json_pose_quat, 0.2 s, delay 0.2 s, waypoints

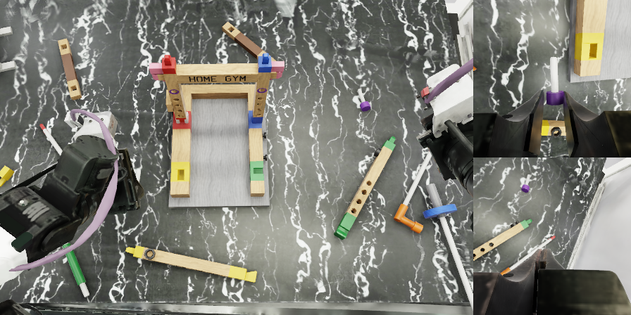R 323 -330 236, 82 9 -57, 40 -81 44, 0. L 250 151 97, 57 -18 -80, 8 -96 27, 18. Camera 61 -27 803, 34 0 -94, 4 -100 2
{"right": {"position": [0.323, -0.330, 0.236], "rotation": [0.103, 0.835, 0.294, 0.453], "gripper": 0.000}, "left": {"position": [0.250, 0.151, 0.097], "rotation": [0.117, 0.947, 0.079, 0.290], "gripper": 0.018}}

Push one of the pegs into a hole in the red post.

{"right": {"rotation": [0.104, 0.834, 0.296, 0.453]}, "left": {"position": [0.301, 0.100, 0.155], "rotation": [0.265, 0.916, 0.157, 0.258], "gripper": 0.005}}
